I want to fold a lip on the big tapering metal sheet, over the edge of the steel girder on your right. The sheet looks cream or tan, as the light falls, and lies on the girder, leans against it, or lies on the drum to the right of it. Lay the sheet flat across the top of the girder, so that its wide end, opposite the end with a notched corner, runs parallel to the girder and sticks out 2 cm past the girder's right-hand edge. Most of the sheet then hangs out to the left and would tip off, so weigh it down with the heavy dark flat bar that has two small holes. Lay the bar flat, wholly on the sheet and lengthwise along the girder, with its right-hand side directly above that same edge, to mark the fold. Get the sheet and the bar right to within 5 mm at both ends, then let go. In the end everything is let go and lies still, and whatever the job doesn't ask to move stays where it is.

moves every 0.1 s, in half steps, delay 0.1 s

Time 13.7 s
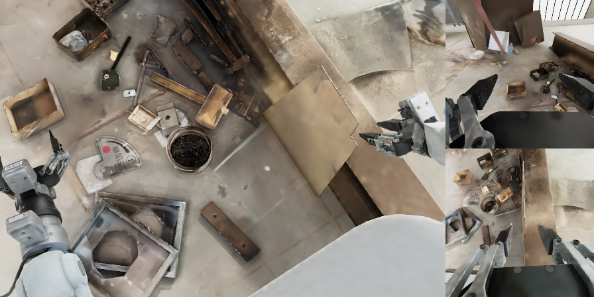C573 R570713324457580542583516554046e649615228 L404706319461528588592501540101e473700172

R477546527497506503480
R471556531499504502486
R473554527e522518595
R483532514e515492572
R490532509
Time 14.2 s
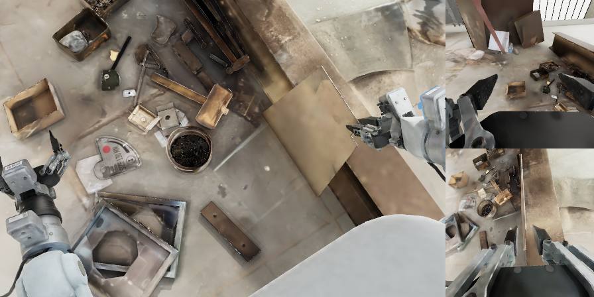C573 R564724330457580542584518551026e652621242 L404706319461528588592501540101e473700172

R487536514
R484534517
R491522511
R498510506499500502474e501496522
R501502503499500502474e501490513
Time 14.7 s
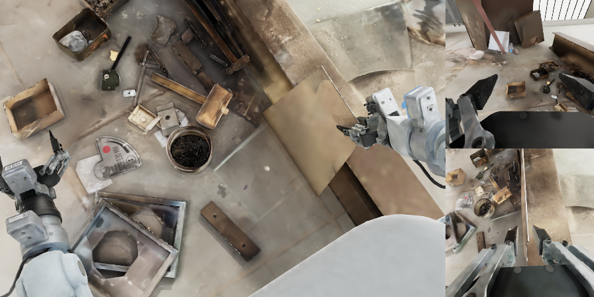C573 R562730333457580542584519551015e653623252 L404706319461528588592501540101e473700172

R504502502499500497485
hold
hold
hold
R502492501
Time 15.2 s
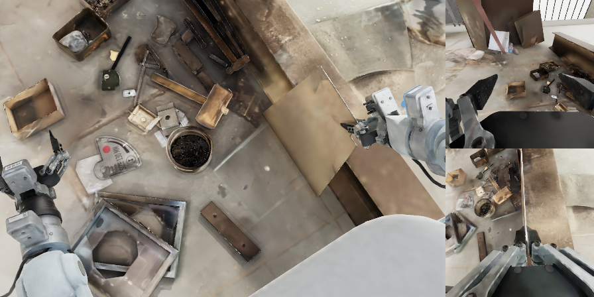C573 R562730333457580541584518551003e654621252 L404706319461528588592501540101e473700172

R502482501
R500468500
R498458506
R493466510
R492482508e499488502
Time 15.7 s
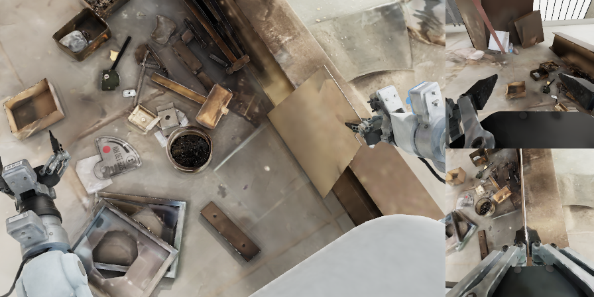C573 R563725332459581541584517551003e653620249 L404706319461528588592501540101e473700172

R494490504e500490504
R493492506
R493492506
R493492506
R493492506
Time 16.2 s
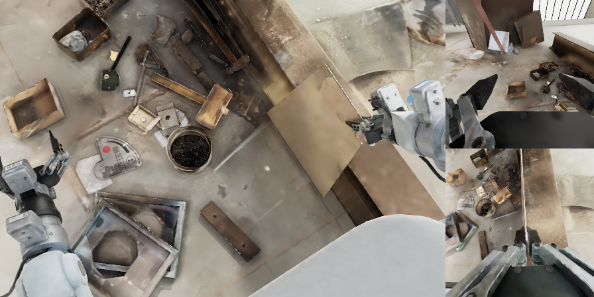C573 R563725333459581541584518551003e653619250 L404706319461528588592501540101e473700172

R494494504
R496496500
hold
hold
hold
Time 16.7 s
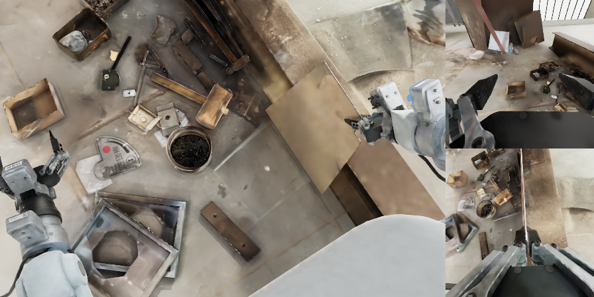C573 R562724333458581541584518551003e653618247 L404706319461528588592501540101e472700171

hold
R503472493503492508497
R507442483505486513497
R514454488505492509497 Le470492485
R513456484502490505497 Le462490481
R509444474499484506497
R511442474502484505497e481484437
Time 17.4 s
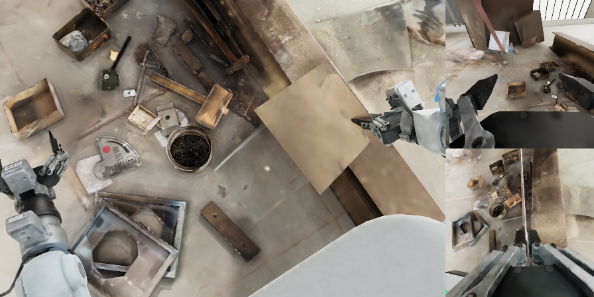C573 R563710328445575537574524562003e651612235 L404706319461528588592502540101e468699169

R512444472501482503497e481490439
R509440469500482504497 Le465490485
R507436468501480503497 Le461488483
R509462480500488500497
R509464480501488498497e489504471
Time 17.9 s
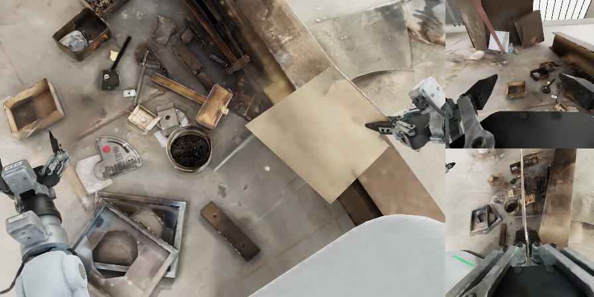C573 R564696320438573528562525574003e646606223 L404706319461528588592502540101e465698168

R508450466500480500497e485506463
R504436467502478501497
R505460483501488498497 Le476492490
R511464481502486496497 Le478492490
R508450466501478498497e492506479
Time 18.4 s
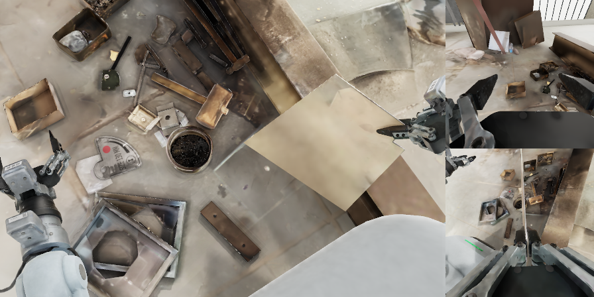C573 R565684312434574517549524584003e644605218 L404706319461528588592502540101e463697167

R509444469502478496497e492516479
R510440478506478496497 L520504504502502490460
R511438474509474495497 L540508509503504482460
R511458481507482494497 L535508509504504486460
R512462492509482493497e501512498 L538510508503504482474
